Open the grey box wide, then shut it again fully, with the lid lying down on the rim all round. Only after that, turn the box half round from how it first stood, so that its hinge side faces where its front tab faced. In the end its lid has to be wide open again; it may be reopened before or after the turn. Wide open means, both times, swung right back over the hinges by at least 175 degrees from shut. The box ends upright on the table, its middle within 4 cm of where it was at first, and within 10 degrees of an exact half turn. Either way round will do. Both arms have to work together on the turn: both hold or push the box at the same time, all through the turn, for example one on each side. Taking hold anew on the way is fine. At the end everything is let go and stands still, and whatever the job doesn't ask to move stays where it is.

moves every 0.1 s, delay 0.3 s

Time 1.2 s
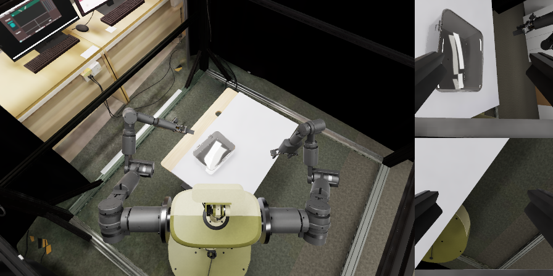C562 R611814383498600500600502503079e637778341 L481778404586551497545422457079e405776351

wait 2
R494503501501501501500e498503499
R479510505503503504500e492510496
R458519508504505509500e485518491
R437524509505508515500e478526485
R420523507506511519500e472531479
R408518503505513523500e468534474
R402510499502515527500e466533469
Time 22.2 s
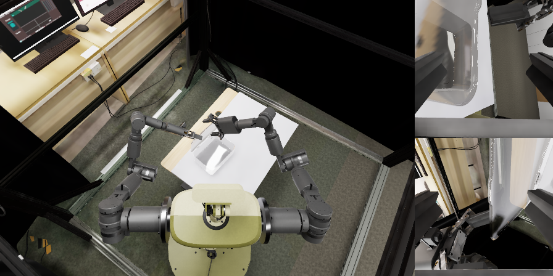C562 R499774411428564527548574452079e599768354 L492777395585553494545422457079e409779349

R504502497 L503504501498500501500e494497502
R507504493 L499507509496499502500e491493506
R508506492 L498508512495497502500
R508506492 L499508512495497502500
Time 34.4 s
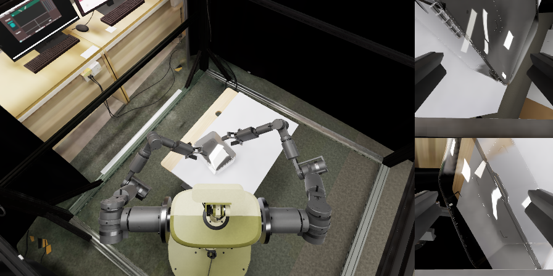C562 R529817409425566500566575500080e624776347 L496819385575566495566425497080e399792336

R506505490500501500500 L495504510
R507505491500502500500 L496505512
R508506491 L495505513
R507505492 L496504511
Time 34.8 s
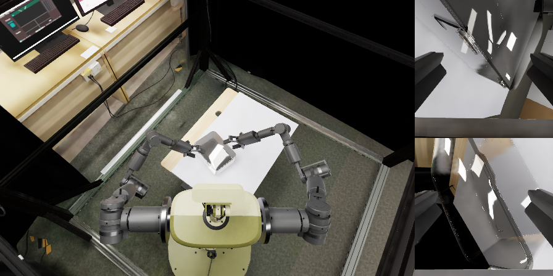C562 R532820404425566501566575499080e629779343 L493821390575566495566425497080e398791337

R507504491500501500500 L496503510
R508503490 L494503511
R509504489500501500500 L494502513
R508503491 L495502511
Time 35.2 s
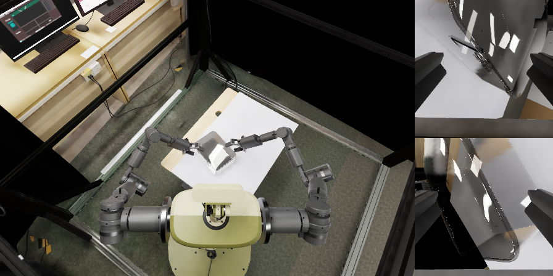C562 R535822400425566502566575498080e633781339 L491823394575566495566425497080e397789339

R506502490 L496500511
R504500488 L497500512
R504501486 L497499513
R503501488500501500500 L497499511
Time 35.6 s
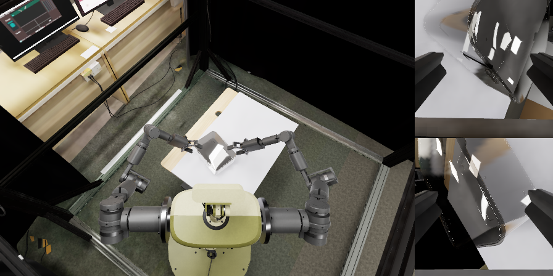C562 R538823396425566503566575497080e637783334 L489824399575566495566425497080e397786342

R501501488 L500499512
R499500487 L502500513
R498500486 L502499514
R499500488 L501499512
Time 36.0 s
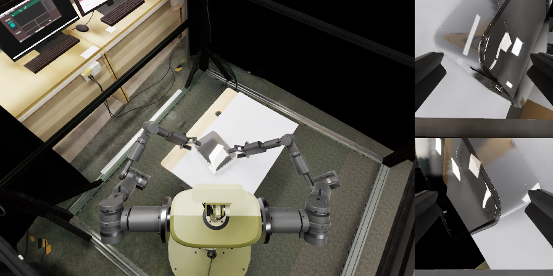C562 R539823391425566504566575497080e641784331 L487824404575566495566425497080e398783345

R496500489 L505499511
R492500489 L508499511
R491501489e495507495 L509499511
R493501491e495507495 L508499509
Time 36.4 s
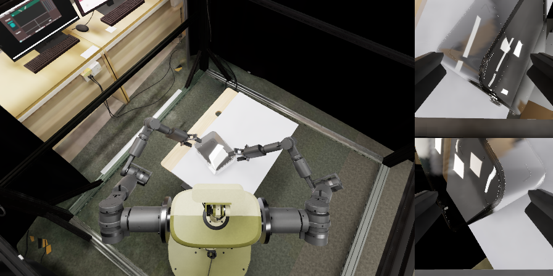C562 R538823386425566504565576497080e643785328 L488824410575566495566425497080e400779349

R490501492 L510499507
R488500494 L513499506
R487500495 L514499506
R490500496 L511499504
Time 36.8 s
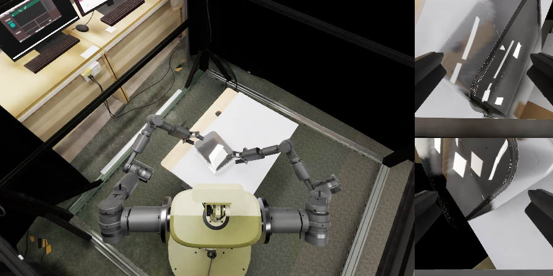C562 R535823382425566505566575496080e642787326 L491824414575566495566425498080e404775352

R493499500 L507499499
R495499504 L505499496
R499499509 L501499491
R502499513 L498500487
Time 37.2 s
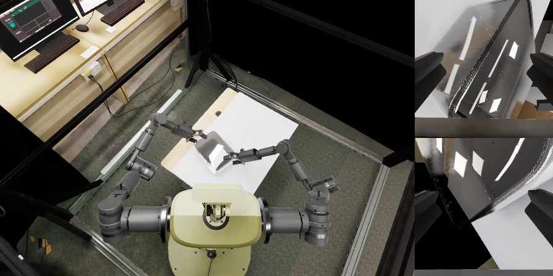C562 R531823380425566505566575496080e640788326 L496823416576565495565424498080e407773354

R503499513 L497501486
R503499513 L496501486
R503499514 L496501485
R503499514 L497500486
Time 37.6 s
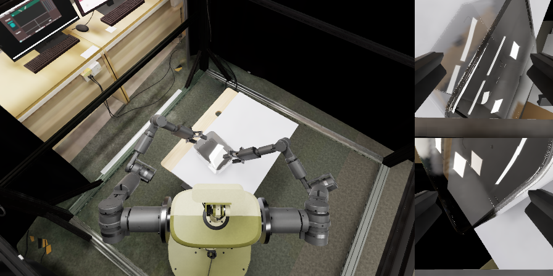C562 R531823383425566504566575495080e638788328 L495823413575566497566425496080e406776351

R502498513 L498500486
R501498514 L498500485
R501498513 L498500486
R500498513 L499500486
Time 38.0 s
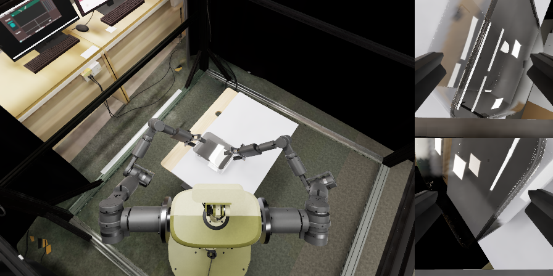C562 R533824389425567504566575495080e637786331 L494823408575566496566425496080e403781348

R499499514 L501500485
R499498513 L501501486
R498498513 L501501486
R497499514 L502500485
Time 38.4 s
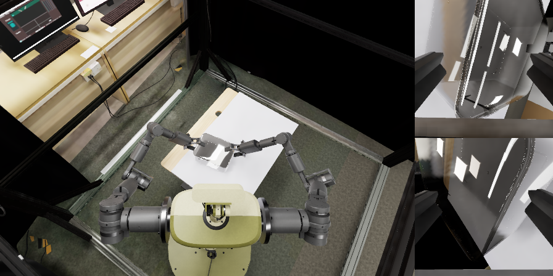C562 R534824395425566504566575495080e634785334 L493823402575566496566425497080e400785344

R497499513 L502500486
R496499513 L503501486
R496499513 L503500486
R496498512 L503500487
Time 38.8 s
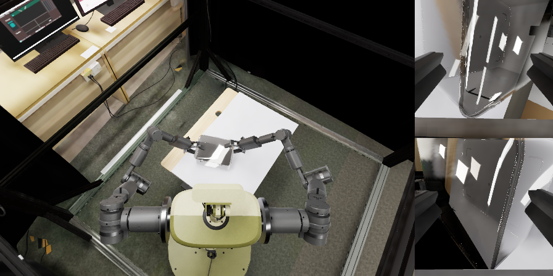C562 R534824401425566504566575495080e631783338 L493823396575566496566425497080e399788340

R496499513 L503501487
R496499514 L504501486
R495498513 L504500486
R494499512 L505500487
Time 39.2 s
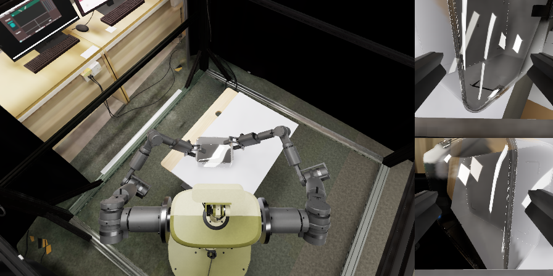C562 R532823406425566505566575496080e628781341 L494823391575566496566425497080e399791337

R494499512 L506501487
R493499511 L506501487
R493500511 L506500487
R492499512 L507500488
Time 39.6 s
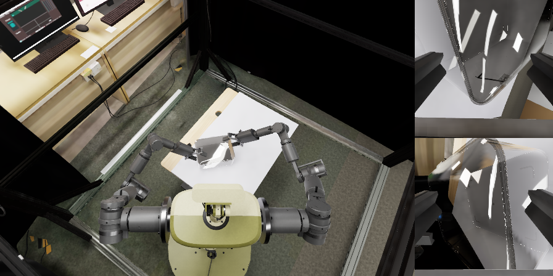C562 R531823412425566505566575496080e624778345 L496824385575566496566425498080e399794334

R491499511 L508500489
R497499511 L502501488
R502500511 L497501487
R503500508 L497501492
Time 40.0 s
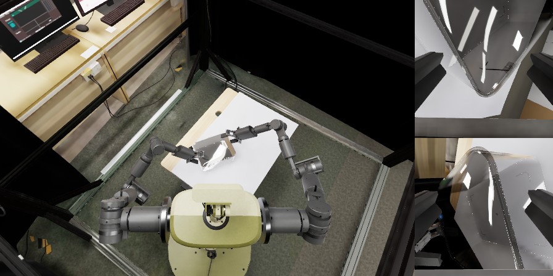C562 R528823418425566505566575496080e619776348 L499824380575566496566425498080e399796331

R504495500500501500500 L495497500
R507493494500502500500 L492493506
R508493494500502500500 L492493507
R509494494500502500500 L492493507500501500500
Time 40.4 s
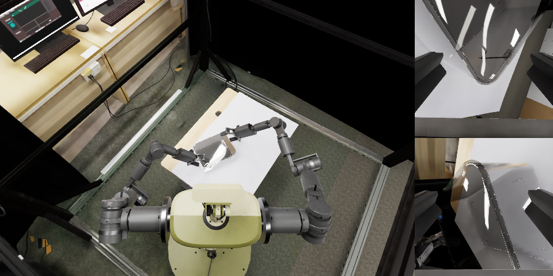C562 R528823420425566505566575496080e617773350 L499823376576565495565424496080e399798328

R509492494500503500500 L491492507
R509493494 L492492507
R508493493500502500500 L493492507500501500500
R507492491 L493492508
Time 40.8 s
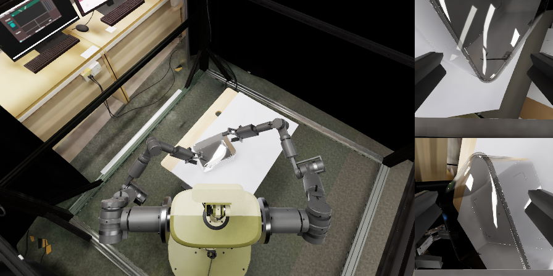C562 R531819418425566507565575494080e622775348 L496820378576565495565424497080e397796331

R506493491500502500500 L494492509500502500500
R503497496e503506494 L497496505
L500498501
hold
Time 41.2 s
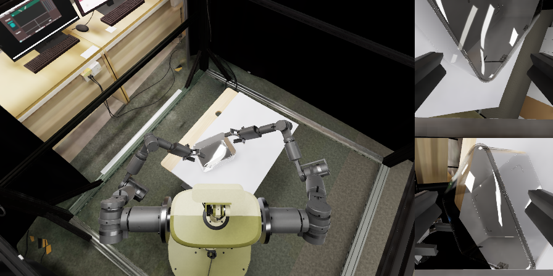C562 R534816414425566509565575492080e627777345 L493817382575565493565424496080e396793334

hold
hold
R503502495 L497502505
R506503490500501501500 L495504510
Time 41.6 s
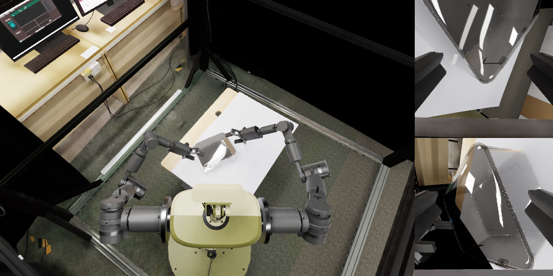C562 R535816414425566510565576490080e628778344 L492816383575565493565424495080e395791336

R507505488 L494505512
R507505489500502500500 L495504511500501500500
R505504489 L496504512
R505505488500501501500 L496503513
R505505487 L496503513
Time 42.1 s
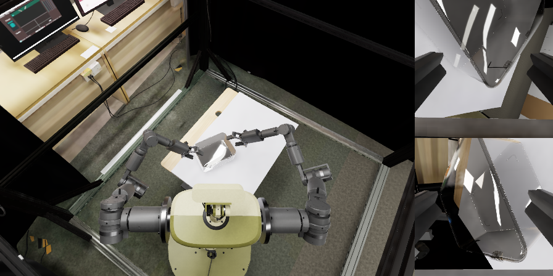C562 R537817410425565511564576490080e631781340 L490818386575566492565425495080e395790337

R505505488500502501500 L496503512500501500500
R504504488 L497504512
R505505488501502501500 L497504513
R505505488501503502500 L496504512
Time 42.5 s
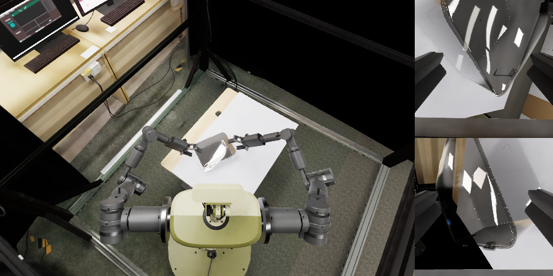C562 R539819405424564512563577489080e635784335 L488820391575566491566425494080e395788340

R504506488500502502500 L497504511
R502505488500502501500 L498504512
R500504488500503501500 L499503514
R500505487500503501500 L500503514
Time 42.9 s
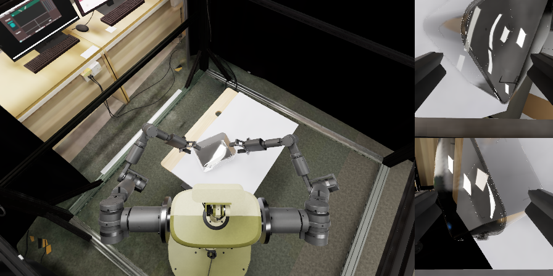C562 R540821400423563515561578488080e639787328 L486822396575566491566425494080e396785343

R500504488500502501500 L500503512
R497502489500502501500 L503501512500501500500
R495501490500503501500 L506500513
R494501490500503500500 L507498513500501500500
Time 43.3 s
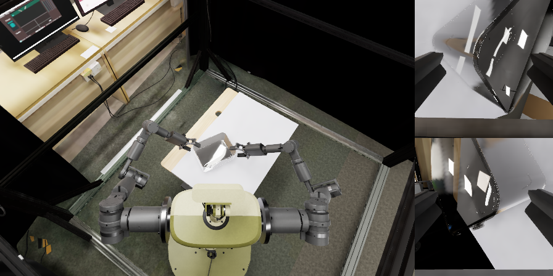C562 R540822394423561518559579486080e642790322 L486824402575566491566425494080e397782346

R495501490500502500500 L506499511
R492500492501502500500 L509498509501502500500
R490501494 L512499507
R488500494500502500500 L513499508
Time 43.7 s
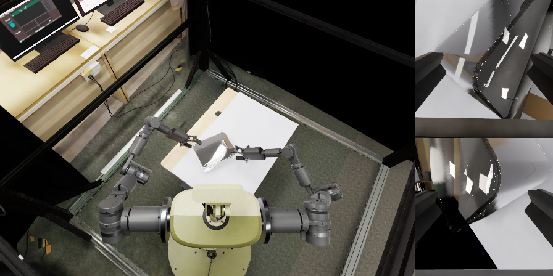C562 R538822390423560521558580483080e643792318 L488824407574566490566425493080e401777350

R488500494500503500500 L512499507500501500500
R488500495 L512499506
R488500495500502500500 L513499507
R487500495 L513499507500501500500
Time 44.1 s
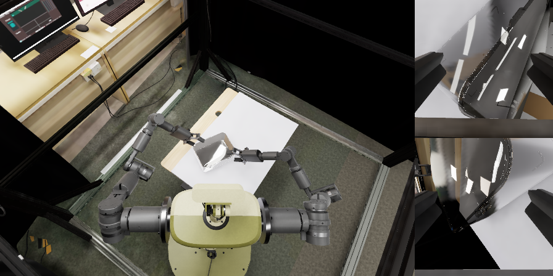C562 R534822388424560524557580482080e642793316 L492824410575566489565425492080e405773354

R488500495500501500500 L512499506
R488500497500502500500 L513498504
R487500498501503500500 L514499502
R486500498e494502501 L515500502
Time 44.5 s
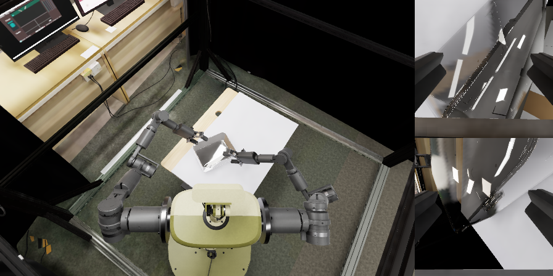C562 R529822386425560526557580480080e639795315 L498824413575566488565425491080e410768357

R489500498500502500500e497499503 L512500501
R494499503 L507498498
R497499507 L504498495e495501500
R500499509 L500500492e489506498
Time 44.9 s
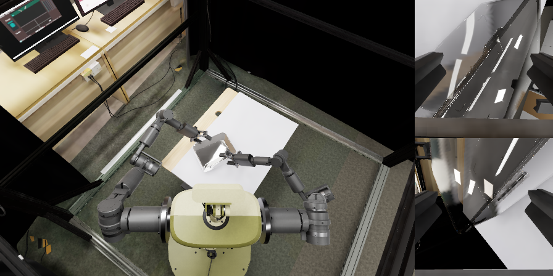C562 R524823384425560528556580478080e636797315 L503824414575565488565424491080e414765358

R503499510 L497500490
R503499510 L496500490
R502499506 L498501494
R502499506e506494506 L498501494
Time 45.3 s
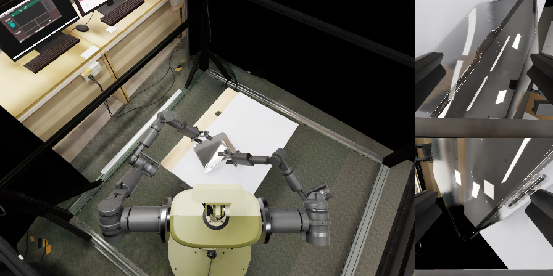C562 R523823386426561528556580477080e635796317 L504823413574566489565425490080e412767358

R502500507e506494506 L498500493
R503499508 L498501492
R502499506 L498501493
R502500505 L498500494
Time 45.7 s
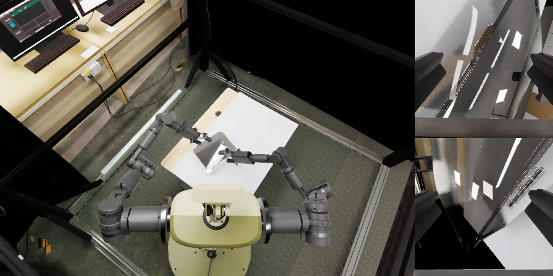C562 R524823389426561528556579477080e636795319 L502823410574566489566425489080e409770356

R503500503 L497501497
R504500501 L496501499
R504500500 L496500500
R504500499 L497500501
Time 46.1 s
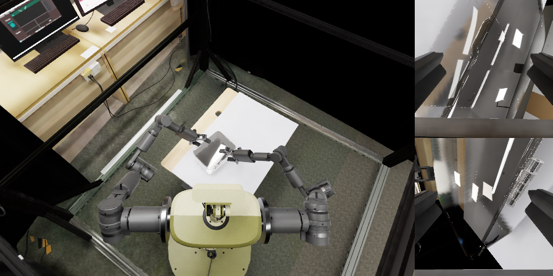C562 R525823391426561528556579477080e637794320 L501823408574566489565425490081e408773354

R503500499e508495501 L497500501
R503500500e508495502 L497500500
R503500500 L498501500
R503500499 L498500501
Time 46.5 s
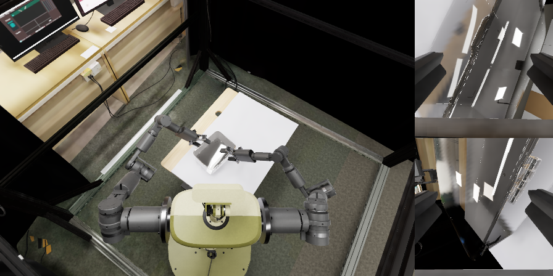C562 R526822391426560529556580478080e638793320 L501823407574566488565425490081e407773354

R502500499 L498500502
R502500499 L498500502
R502500499 L498499502
R502500498 L499499502
